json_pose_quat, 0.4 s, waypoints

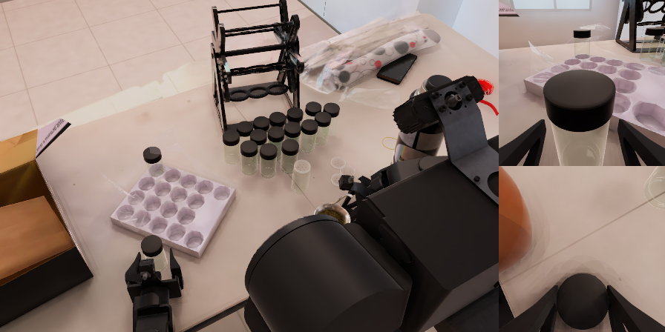R 299 -145 16, 28 50 -82, 87 -50 0, 44. L 395 309 47, 94 -34 -9, -34 -94 0, 65. Camera -118 344 897, 58 -30 -76, -47 -88 0
{"right": {"position": [0.299, -0.145, 0.016], "rotation": [0.152, -0.827, -0.476, -0.259], "gripper": 0.044}, "left": {"position": [0.395, 0.309, 0.047], "rotation": [0.114, 0.728, -0.128, 0.664], "gripper": 0.065}}

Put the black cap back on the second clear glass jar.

{"right": {"position": [0.299, -0.143, 0.037], "rotation": [0.152, -0.827, -0.476, -0.260], "gripper": 0.037}, "left": {"position": [0.395, 0.308, 0.048], "rotation": [0.115, 0.728, -0.129, 0.664], "gripper": 0.066}}
